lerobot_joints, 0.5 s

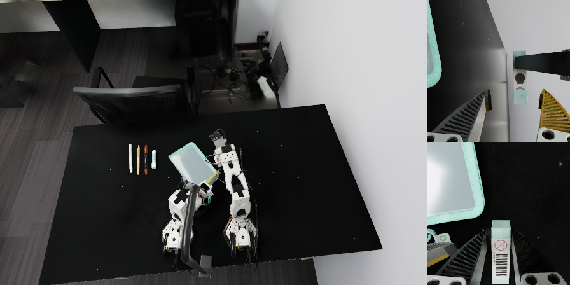R joints -13 9 -16 88 -73, 229 -70 106, 16 3 -99, 45 -89 4, 14. L joints 32 7 84 -84 -7, 175 -29 93, 77 -63 -11, -2 -19 98, 39. Camera -181 -29 976, 50 0 -87, -3 -100 -2
{"right_j1.pos": -12.9, "right_j2.pos": 9.3, "right_j3.pos": -16.0, "right_j4.pos": 88.4, "right_j5.pos": -73.0, "right_grip.pos": 13, "left_j1.pos": 31.5, "left_j2.pos": 7.4, "left_j3.pos": 84.3, "left_j4.pos": -84.1, "left_j5.pos": -6.6, "left_grip.pos": 35}

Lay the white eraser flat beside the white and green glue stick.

{"right_j1.pos": -13.8, "right_j2.pos": 8.4, "right_j3.pos": -15.7, "right_j4.pos": 88.4, "right_j5.pos": -72.4, "right_grip.pos": 0, "left_j1.pos": 35.2, "left_j2.pos": 12.7, "left_j3.pos": 81.3, "left_j4.pos": -89.7, "left_j5.pos": -2.5, "left_grip.pos": 35}
